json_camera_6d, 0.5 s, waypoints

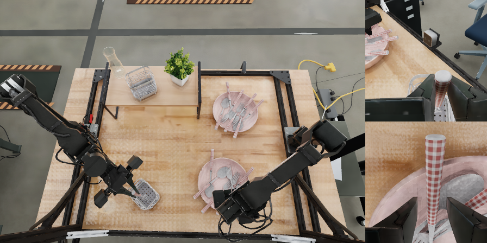R 204 295 820, 2 38 93, -99 11 -2, 28. L -159 239 701, 65 71 28, -65 71 -28, 11. Camera 910, -2 -38 -92
{"right": {"position": [0.204, 0.295, 0.820], "rotation": [0.108, 0.920, -0.376, -0.994, 0.108, -0.019], "gripper": 0.028}, "left": {"position": [-0.159, 0.239, 0.701], "rotation": [0.401, 0.002, -0.916, -0.648, 0.707, -0.282], "gripper": 0.011}}

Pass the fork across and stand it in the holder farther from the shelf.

{"right": {"position": [0.204, 0.295, 0.819], "rotation": [0.118, 0.919, -0.376, -0.993, 0.118, -0.023], "gripper": 0.000}, "left": {"position": [-0.159, 0.239, 0.701], "rotation": [0.401, 0.002, -0.916, -0.648, 0.707, -0.282], "gripper": 0.034}}
